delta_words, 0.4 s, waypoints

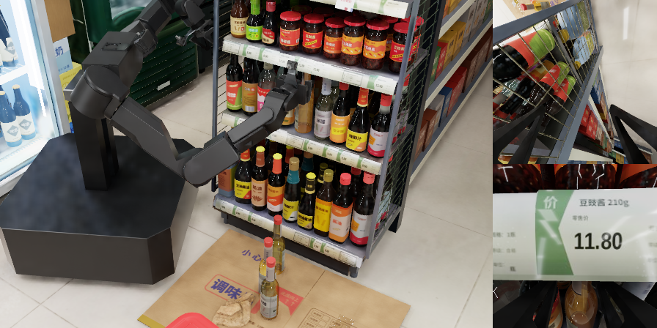R 184 800 1640, 53 -1 85, 85 0 -53, 57. L -120 805 1933, 55 83 -7, -50 39 77, 99. Camera 1467, 0 56 83, 100 0 0

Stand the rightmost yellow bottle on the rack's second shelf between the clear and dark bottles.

R left 28 down 1 near 54 cw 1 open 1
